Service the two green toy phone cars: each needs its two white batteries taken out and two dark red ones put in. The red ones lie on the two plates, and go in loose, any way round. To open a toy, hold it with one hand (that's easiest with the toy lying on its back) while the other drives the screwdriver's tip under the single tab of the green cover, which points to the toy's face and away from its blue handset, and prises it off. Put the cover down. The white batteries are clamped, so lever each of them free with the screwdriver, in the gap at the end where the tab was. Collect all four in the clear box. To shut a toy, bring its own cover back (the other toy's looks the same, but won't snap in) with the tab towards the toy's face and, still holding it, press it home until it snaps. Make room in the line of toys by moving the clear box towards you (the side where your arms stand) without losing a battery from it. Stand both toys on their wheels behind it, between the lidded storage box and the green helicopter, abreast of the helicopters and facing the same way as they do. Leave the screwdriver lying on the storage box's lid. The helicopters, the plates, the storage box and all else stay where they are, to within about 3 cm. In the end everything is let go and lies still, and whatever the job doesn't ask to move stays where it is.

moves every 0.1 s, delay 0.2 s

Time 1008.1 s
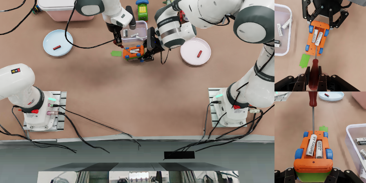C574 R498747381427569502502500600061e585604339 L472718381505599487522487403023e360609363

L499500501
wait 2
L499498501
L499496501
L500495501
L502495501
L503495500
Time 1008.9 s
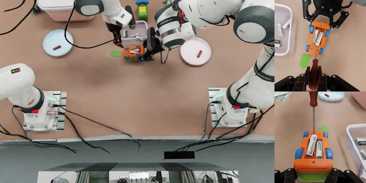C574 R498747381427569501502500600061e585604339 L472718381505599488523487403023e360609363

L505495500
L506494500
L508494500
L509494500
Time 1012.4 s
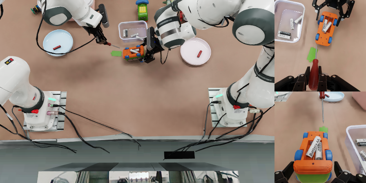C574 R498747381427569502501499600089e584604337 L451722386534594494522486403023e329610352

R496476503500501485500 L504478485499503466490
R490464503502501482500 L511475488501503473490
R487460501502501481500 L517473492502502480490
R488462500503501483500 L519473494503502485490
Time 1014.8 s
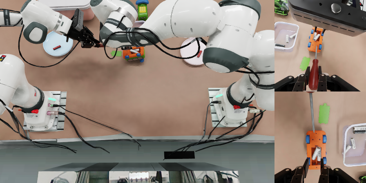C574 R487723381529596502501498600030e565616324 L445719381571570491510477403023e297638346

R499502501
R499502501
R499502501
hold
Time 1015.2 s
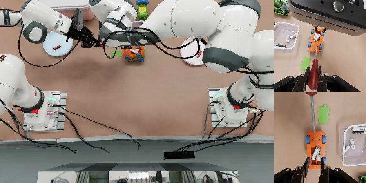C574 R487722381529596502501498600030e565616324 L445719381571570491510477403023e297638346

hold
hold
hold
hold
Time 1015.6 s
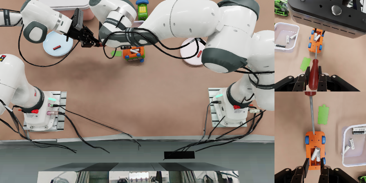C574 R487723381529596502501498600030e565616325 L445719381571570491510477403023e297639346

hold
R500501499500504500500
R499503500502509500500
R497505500505517501500
R494508500507524502500
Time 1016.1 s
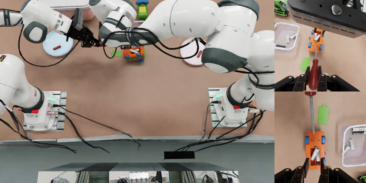C574 R487723381530596502501498600030e564616325 L445719381571570491510477403023e297639346

R493509500507526502500
R491510499507526503500
R491513497506521503500
R492515495504517503500
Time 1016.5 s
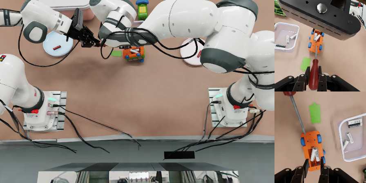C574 R487724383530595502520491598030e564617325 L445719381571570491510477403023e297639346

R493517494503512503500
R495517494501509504500
R496517495501506504500
R498516495500505504500
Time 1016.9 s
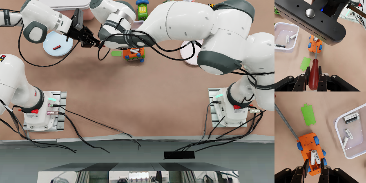C574 R487727383531595503532487594030e562619324 L445719381571570491510477403023e297639346

R500516494500505503500
R501516493499505503500
R501517492499505503500e502498499
R501517492499505504500
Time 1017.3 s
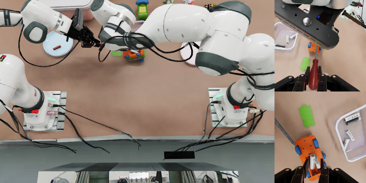C574 R487731384531595503533486594030e561620324 L445719381571570491510477403023e297639346

R501517492499505504500
R502517492499505504500
R502517493499505504500
R502516493499505504500
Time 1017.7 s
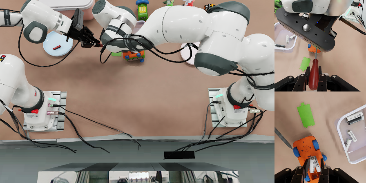C574 R488735384531595504533486593030e561621324 L445719381571570491510477403023e297639346

R500513492499505504500
R499509492499505504500
R498506492499505504500
R498505492499505504500
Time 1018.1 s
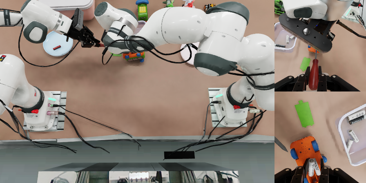C574 R489738384531595504533486593030e560621324 L445719381571570491510477403023e297639346

R498505492499505503470
R498505492499505503470
R498504492498504503471
R500502494499502502486
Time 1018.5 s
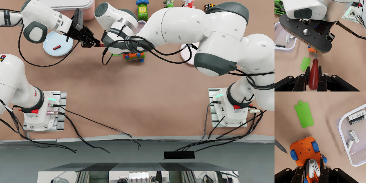C574 R489738384530595504534486593021e560621324 L445719381571570491510477403023e297639346

R501502495499502502487
R501502495499501501487
R501502495
R501502496
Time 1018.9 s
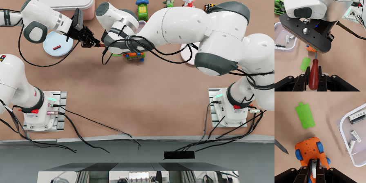C574 R488739383528596503537487592013e561621324 L445719381571570491510477403023e297639346

R501502497
R501502497
R499495498
R497489498
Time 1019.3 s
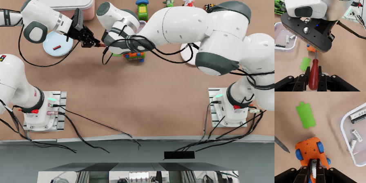C574 R488739382528596502537488592013e561620324 L445719381571570491510477403023e297639346

R495482499
R494475500
R493471501
R493468503
R494472504
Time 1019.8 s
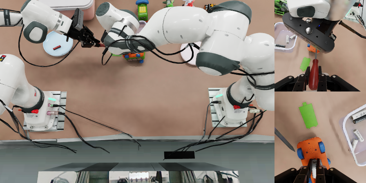C574 R488738381527596501537488592013e561620324 L445719381571570491510477403023e297639346

R495478505
R497484506
R498487507
R498488507
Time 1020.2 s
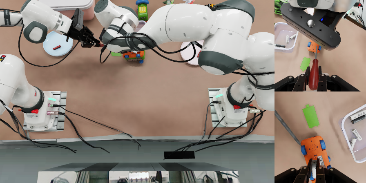C574 R487733380526596500538489592013e563618324 L445719381571570491510477403023e297639346

R498488507
R498489507
R499492508
R500496508
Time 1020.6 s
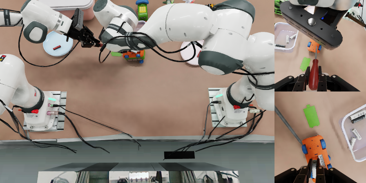C574 R486732380527596500538490592013e563618324 L445719381571570491510477403023e297639346

R501500506
R501502504
R501503503
R501503503
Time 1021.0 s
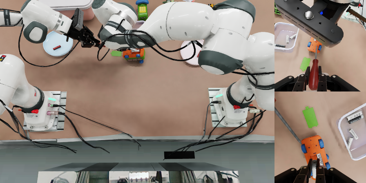C574 R486729381527596500538489592013e563618324 L445719381571570491510477403023e297639346

R500502502
hold
hold
hold
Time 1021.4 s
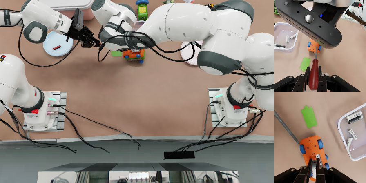C574 R486730381528596502537488592013e562619324 L445719381571570491510477403023e297639346

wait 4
R498493501
R497486503500499501490
R497487511499496504490
R499491518498493506490
R503500532497488510490
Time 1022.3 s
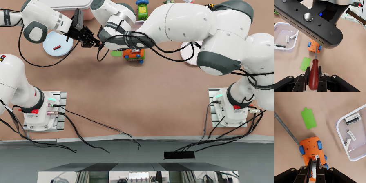C574 R485729383528596503537487592013e562619324 L445719381571570491510477403023e297639346

R506507543496484514490
R510515555495479518490
R513520561493476522490
R511521555492477523490
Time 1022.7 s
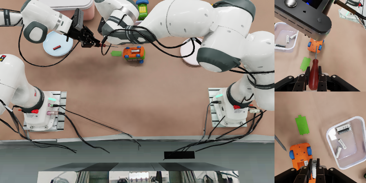C574 R484729394520598507526488596013e563619328 L445719381571570491510477403023e297639346

R510518550491478523490
R506517537492482520490
R501516528493485518490
R496521514495489514490
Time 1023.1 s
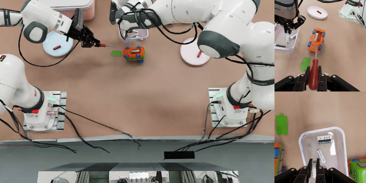C574 R488736416501600505504495600013e567619338 L445719381571570491510477403023e297639346

R493528506496493511490
R492533498497496508490
R492536495498498506490
R492531495498499505490
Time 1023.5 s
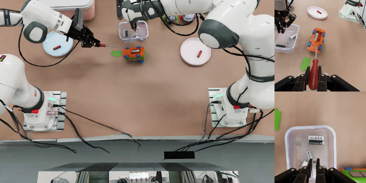C574 R490742423491600501494499600013e569621345 L445719381571570491510477403023e297639346

R493524496498499505490e500510512
R493513498498500505490e503505511
R494505499498500505490
R496501500498500505514
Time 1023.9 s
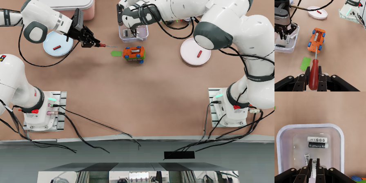C574 R489751422490600501492499600013e566625347 L445719381571570491510477403023e297639346

R497501500498499504513
R497501499498499504513
R497501499499499504506
R497500500499499503500
